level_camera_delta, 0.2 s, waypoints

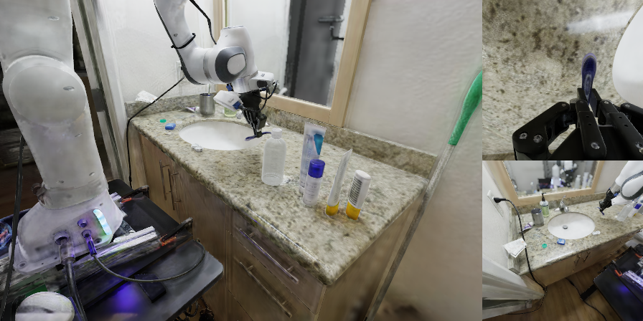R 67 302 816, 26 96 13, -46 0 89, 12. Camera 380, 1 45 89, 100 -2 0

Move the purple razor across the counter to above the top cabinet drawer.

R555512495501502498488
